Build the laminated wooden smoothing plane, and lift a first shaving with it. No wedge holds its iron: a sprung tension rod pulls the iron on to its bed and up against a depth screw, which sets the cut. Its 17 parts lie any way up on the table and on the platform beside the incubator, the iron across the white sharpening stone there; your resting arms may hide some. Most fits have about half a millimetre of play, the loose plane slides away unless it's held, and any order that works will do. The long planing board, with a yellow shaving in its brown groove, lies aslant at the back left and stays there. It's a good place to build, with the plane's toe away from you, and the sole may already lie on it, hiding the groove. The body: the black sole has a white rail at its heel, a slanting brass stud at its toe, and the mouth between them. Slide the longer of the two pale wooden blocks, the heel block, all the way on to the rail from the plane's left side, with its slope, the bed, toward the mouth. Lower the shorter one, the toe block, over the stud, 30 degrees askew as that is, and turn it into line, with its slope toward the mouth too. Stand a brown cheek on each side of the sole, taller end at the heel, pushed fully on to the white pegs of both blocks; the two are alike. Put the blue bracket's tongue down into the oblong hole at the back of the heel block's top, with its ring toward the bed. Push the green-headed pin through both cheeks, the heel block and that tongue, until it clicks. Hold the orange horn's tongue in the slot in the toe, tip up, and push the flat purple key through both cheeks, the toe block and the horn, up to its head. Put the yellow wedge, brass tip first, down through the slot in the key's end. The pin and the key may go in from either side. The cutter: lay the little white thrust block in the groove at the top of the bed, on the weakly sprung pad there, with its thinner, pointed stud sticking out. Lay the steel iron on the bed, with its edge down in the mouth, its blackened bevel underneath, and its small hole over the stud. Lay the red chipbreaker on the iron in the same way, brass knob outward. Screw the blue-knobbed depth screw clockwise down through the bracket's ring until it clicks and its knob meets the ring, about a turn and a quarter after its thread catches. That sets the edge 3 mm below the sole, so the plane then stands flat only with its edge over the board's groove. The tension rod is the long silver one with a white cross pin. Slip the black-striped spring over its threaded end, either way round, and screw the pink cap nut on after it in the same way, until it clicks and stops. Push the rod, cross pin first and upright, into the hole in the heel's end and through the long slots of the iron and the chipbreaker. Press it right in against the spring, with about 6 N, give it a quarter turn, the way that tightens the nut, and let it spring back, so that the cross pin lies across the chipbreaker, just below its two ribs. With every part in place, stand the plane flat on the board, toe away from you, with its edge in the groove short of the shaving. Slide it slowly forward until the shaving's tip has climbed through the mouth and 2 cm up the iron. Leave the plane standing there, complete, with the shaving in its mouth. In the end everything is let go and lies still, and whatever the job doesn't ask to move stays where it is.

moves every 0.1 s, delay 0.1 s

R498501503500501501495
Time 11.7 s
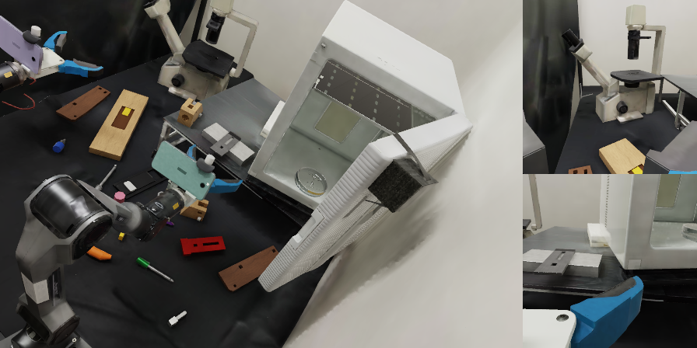C541 R535665427554501584584495446149 L426656495554488583584499446149

R495501506500502501495
R489505512500503503485
R486508516500505505487
R480513518499506507479
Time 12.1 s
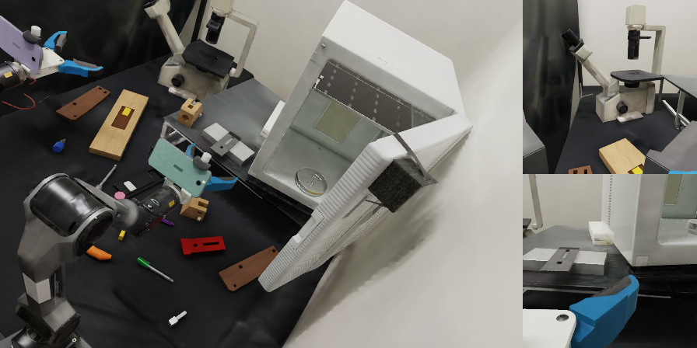C541 R531668430556503583583497444133 L426656495554488583584499446149

R475517518497507508485
R472522514496506508479
R471525510495505508485
R475522507495504507493
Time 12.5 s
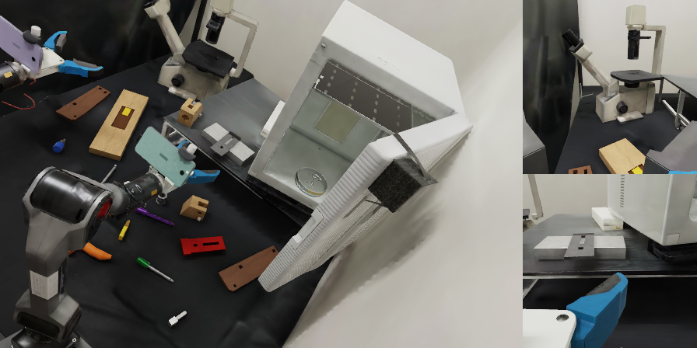C541 R521675435560512579580501439105 L426656495554488583584499446149

R474521504495504507489
R471522503494503507489
R468525502493502507494
R467527500493501507500
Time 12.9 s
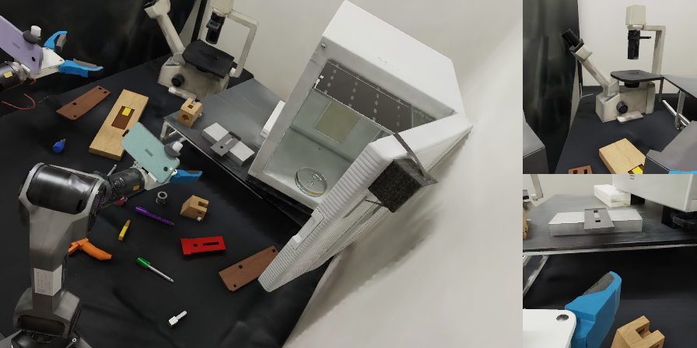C541 R512682436562521576577503436094 L426656495554488583584499446149

R466527499492501507500
R465527498492501507500
R476518499495501505500
R476518497494500504500
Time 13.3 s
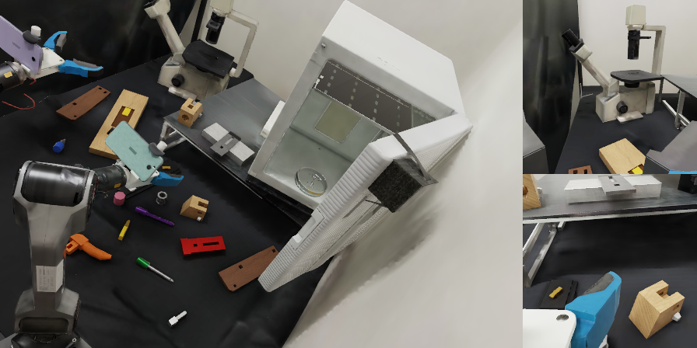C541 R501691435561532573577502436094 L426656495554488583584499446149

R472520495494500505500
R467523494493499506500
R474518496494499504500
R477516496495499504500
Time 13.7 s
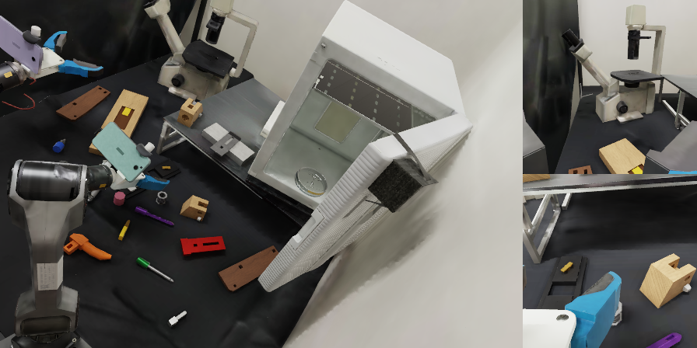C541 R492697432559539570576501435094 L426656495554488583584499446149

R478514496495499504500
R478514495496499504500
R479513496496499503500
R482511497496499503500
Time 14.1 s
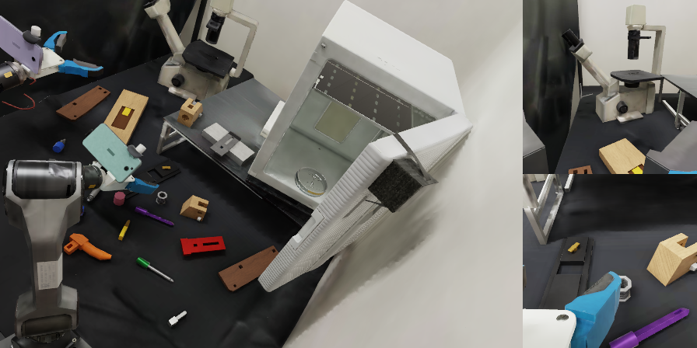C541 R487702430558545568576500435094 L426656495554488583584499446149

R487507499497499502500
R489505499
R489505500499499502500
R489505500499499502500
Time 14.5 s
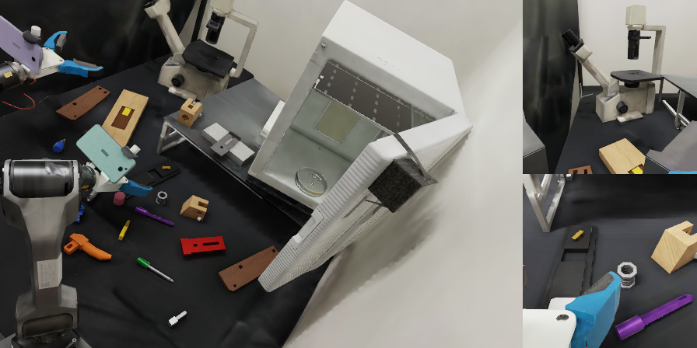C541 R484704429557547567577499436094 L426656495554488583584499446149

R490505500498499502500
R490505500
R491504500
R492502501
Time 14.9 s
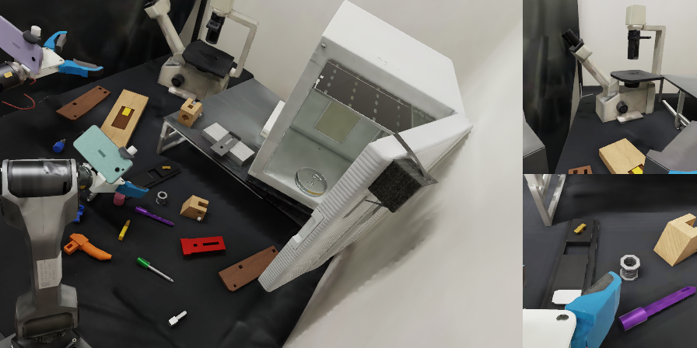C541 R482705428556549566577499436094 L426656495554488583584499446149

R495501502
R496500502
R497500502
R497500502
R497500502
R497500502
R497500502
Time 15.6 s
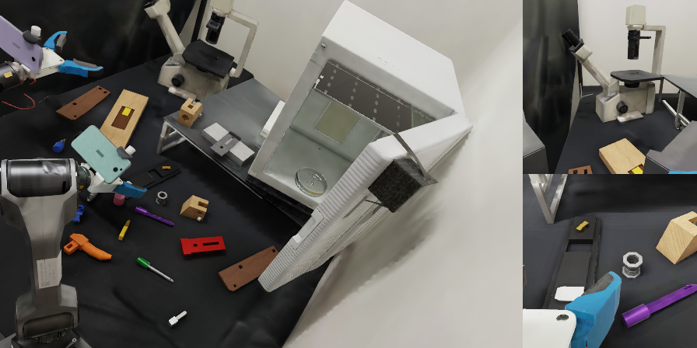C541 R481706428556549567577499436094 L426656495554488583584499446149

hold
hold
hold
hold
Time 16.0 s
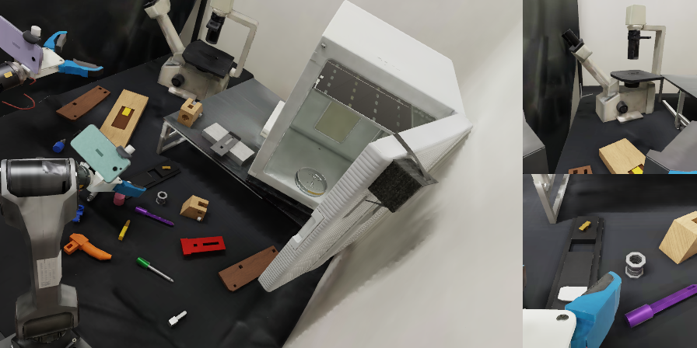C541 R480706428555549567577500436094 L426656495554488583584499446149

R506504506
R511508513
R516511520
R520512525
R519510523
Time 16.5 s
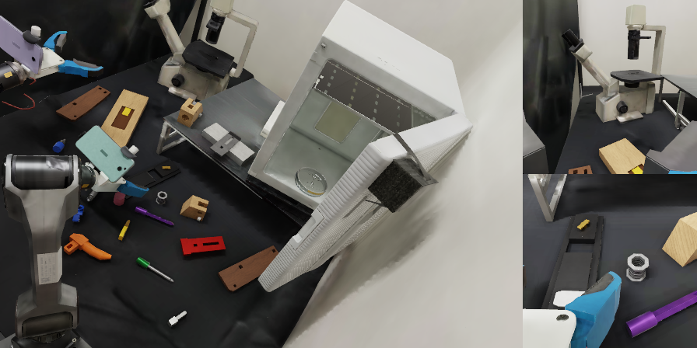C541 R484710433555550566577499436094 L426656495554488583584499446149

R516508520
R513505515
R511503513
R508500508
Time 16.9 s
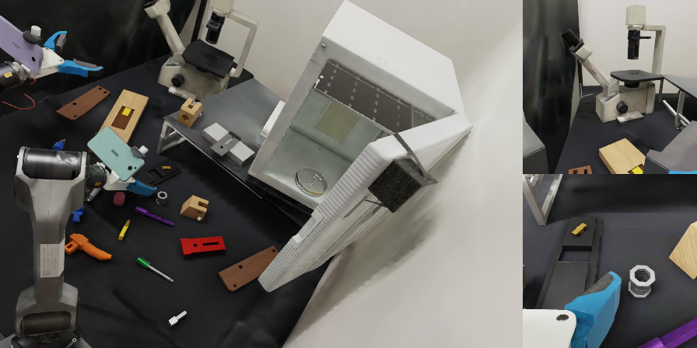C541 R488713438555550567577499437094 L426656495554488583584499446149

R505500505
R504500502500500500460
R503499501500500500460
R504501500500500500468
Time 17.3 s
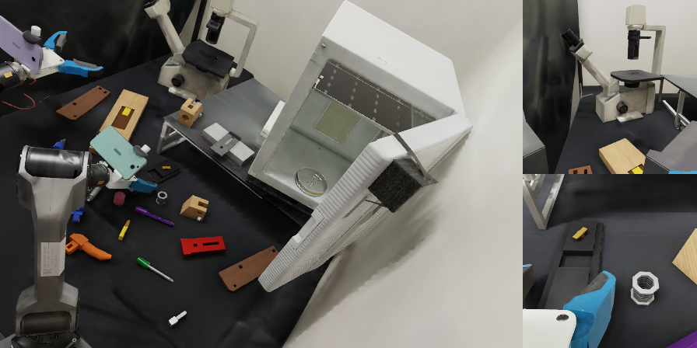C541 R488712440555550567578500437063 L426656495554488583584499446149

R504501499500500500485
R504501499500500500486
R503501498500500500486
R502494498
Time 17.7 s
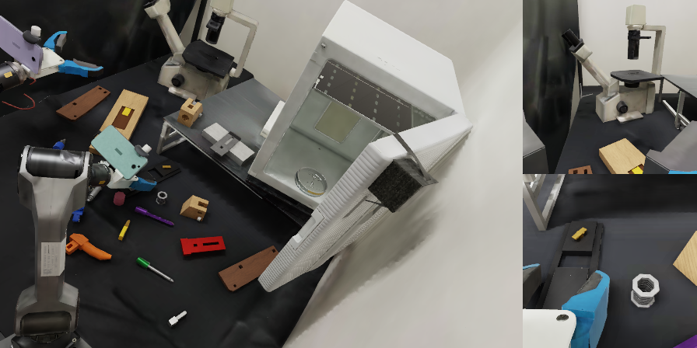C541 R488712440554550568578500437063 L426656495554488583584499446149

R502487497
R502478497
R502469498
R502465500
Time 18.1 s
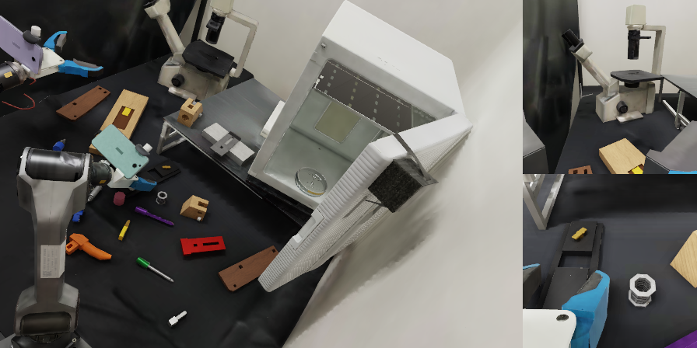C541 R488710438554552566578499438063 L426656495554488583584499446149

R502463503
R501471505503501499490
R501478505
R500484505
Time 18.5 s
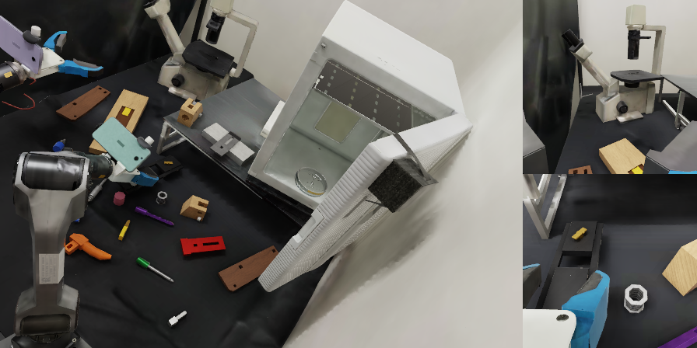C541 R489705438554552566578498437063 L426656495554488583584499446149

R500485505503501500490
R500485505503501500490
R500485505504500500490
R500487504503500499490
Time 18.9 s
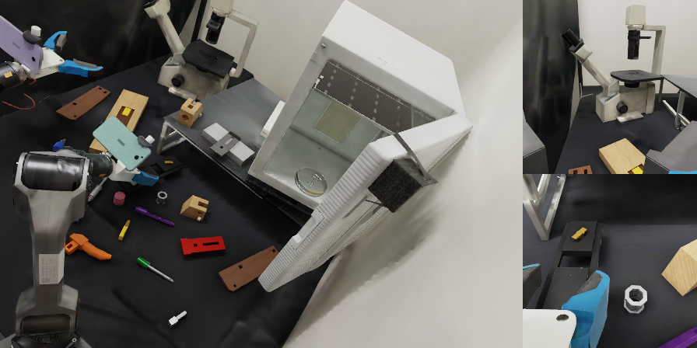C541 R489703439554552566578499437063 L426656495554488583584499446149

R500491503
R500495502
R500497501
R501498500
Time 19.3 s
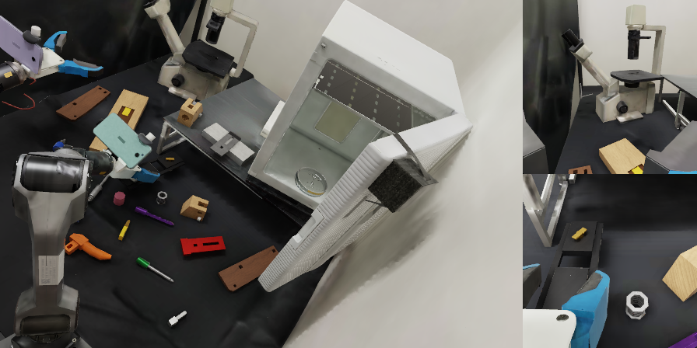C541 R489701439555551567577499437063 L426656495554488583584499446149

hold
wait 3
R501496495 L487500508500497500500
R503492490 L474501516500494500500
R504494489 L474501516500494500500
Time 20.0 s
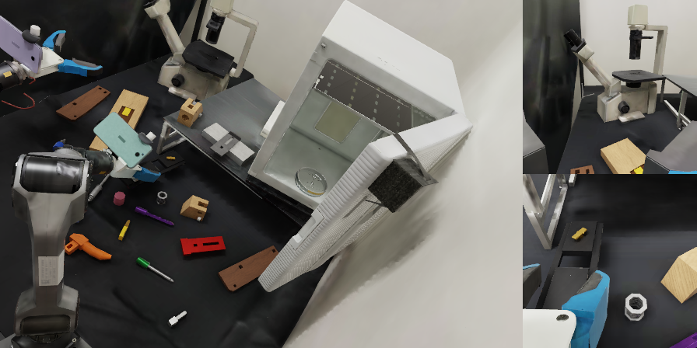C541 R489699439555549567578500437063 L423656497551488585586499448149

R503495483499498501490 L472501516500493500500
R501496478498497502490 L469501516500493500500
R499494475498496502490 L464501518500492500500
R486497481498492502490 L460501519499491499500
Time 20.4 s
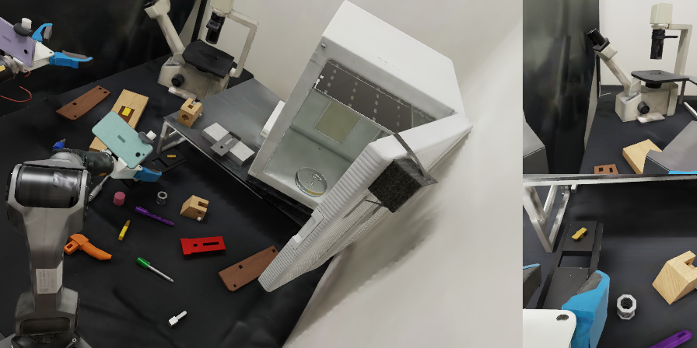C541 R490694434553549570580500439063 L412656503543488589590499456149

R473502486498489502490 L460501517500491499500
R472507491497490502490 L471500512500493500500
R463509496497488502490 L485499506500496500500
R457510499498486502490 L495499502
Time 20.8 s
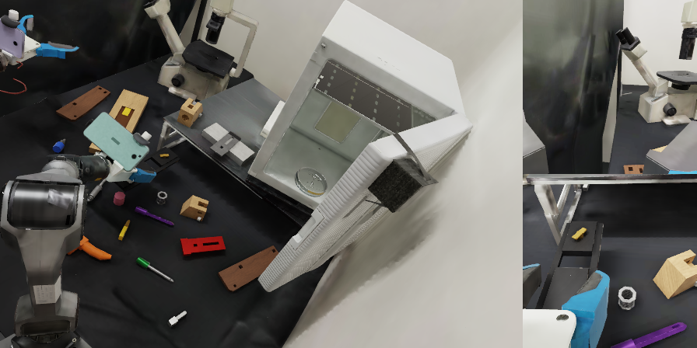C541 R483692430546549574585501447063 L401657508536489593593498464149

R454511499498485502490 L499498501
R452511501498485502490
R451510502498485502490 L499498500
R458509502498487502490
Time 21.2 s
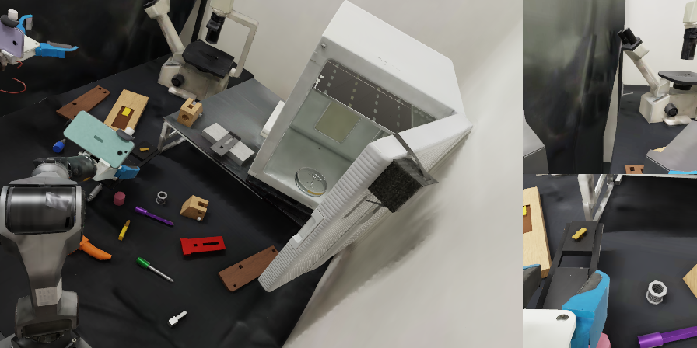C541 R469694431534550580592500461063 L401657508535489593593498464149

R463508512498488502490
R467506522497489502490
R472505524497491502490
R479504530498492502490
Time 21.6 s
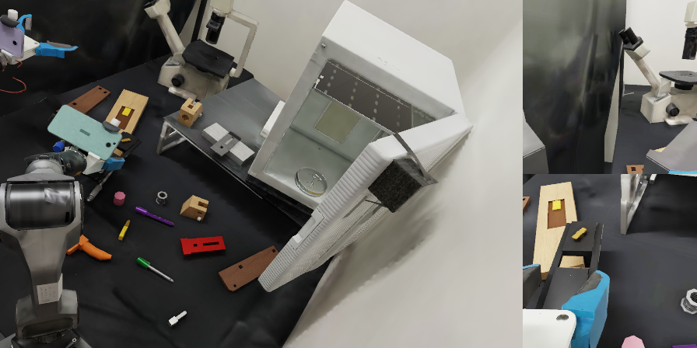C541 R458693437523551583596502473063 L400657508535489593594498465149

R485505534498492501490
R488504539498493501490
R489503541498492500490
R490503542499491500490
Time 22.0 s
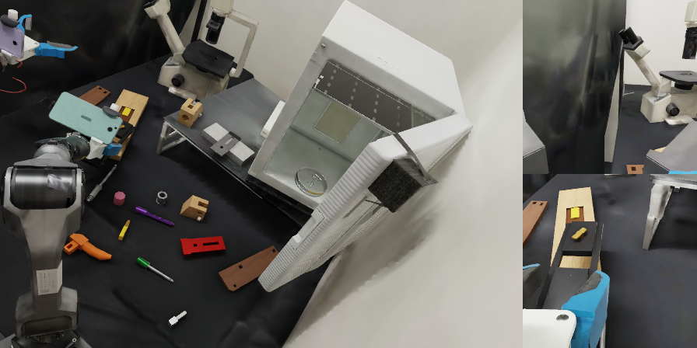C541 R454692450517551585598501480063 L401657508535489593594498465149

R492505542499491500490
R494506542499491500490
R496505543499491499490
R497505539499491499490
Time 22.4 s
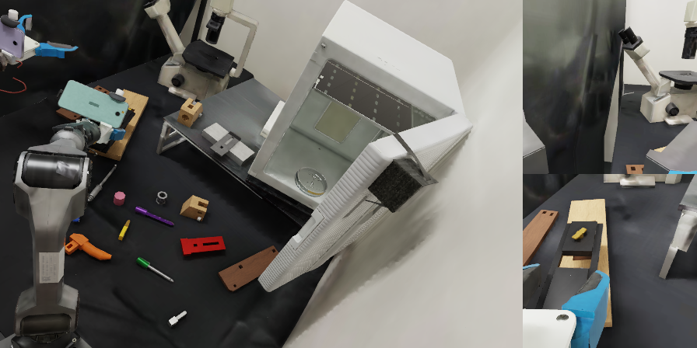C541 R453692464510550586599500489063 L401657508535489593594498465149

R499508534499492499490
R501511528499493500490
R500511519499495501490
R499514510499497501490
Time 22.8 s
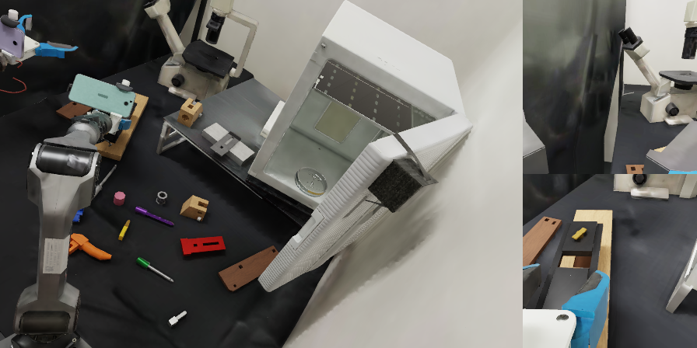C541 R454694475505549587600497496063 L401657508535489593594498465149

R498517505
R497514502
R499515501
R501514500
